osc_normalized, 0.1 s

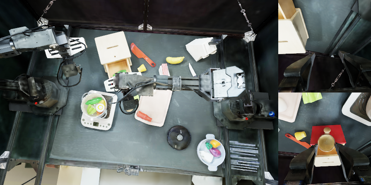R 70 80 133, 31 11 -94, -32 95 0, 40. L 166 300 193, 30 9 -95, -35 94 -2, 59. Camera -185 -8 854, 27 2 -96, 7 -100 0

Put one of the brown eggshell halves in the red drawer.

[0.113, 0.055, -0.020, 0.011, -0.016, 0.010, 0.15, 0.000, 0.000, 0.000, 0.000, 0.000, 0.000, -0.94]
